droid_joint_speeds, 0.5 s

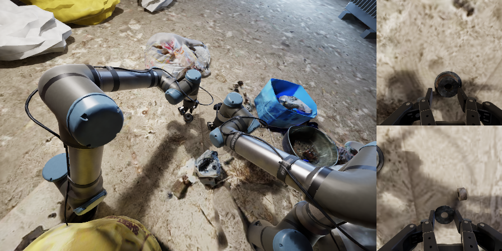R joints -40 -111 -105 -55 92 35, 460 -122 58, 0 -1 -100, 26 -97 0, 40. L joints -115 -119 -91 -60 89 -75, 524 82 62, 0 0 -100, 77 -64 0, 52. Camera 1 0 850, 49 6 -87, 29 -95 10

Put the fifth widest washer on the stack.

[0.00, -0.01, -0.01, 0.01, 0.00, 0.00, 0.64, 0.15, 0.08, -0.17, 0.09, 0.01, 0.24, 0.40]
